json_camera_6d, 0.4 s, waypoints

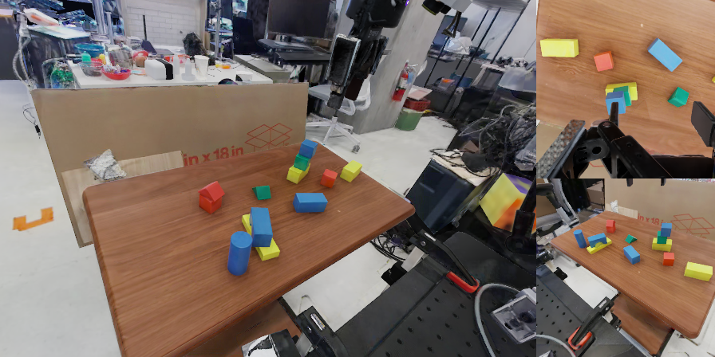R 127 -133 439, -17 78 60, -60 40 -69, 68. Camera 333, 17 -81 -57
{"arm": {"position": [0.127, -0.133, 0.439], "rotation": [0.778, 0.480, -0.404, -0.605, 0.401, -0.688], "gripper": 0.068}}

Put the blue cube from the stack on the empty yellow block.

{"arm": {"position": [0.097, -0.112, 0.533], "rotation": [0.867, 0.399, -0.299, -0.467, 0.439, -0.767], "gripper": 0.062}}
